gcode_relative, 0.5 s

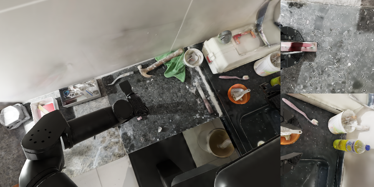R 161 -548 153, 10 -52 -85, -98 -18 0, 60. L 311 101 21, 0 0 -100, 14 -99 0, 24. Camera 216 131 894, 20 -10 -97, -34 -94 2

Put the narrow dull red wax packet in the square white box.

T1 G91 G1 X0.0 Y0.0 Z0.0 A0.0 B0.0 C0.0 S60.4
T2 G91 G1 X-0.4 Y-0.2 Z29.6 A0.0 B0.0 C0.0 S0.0
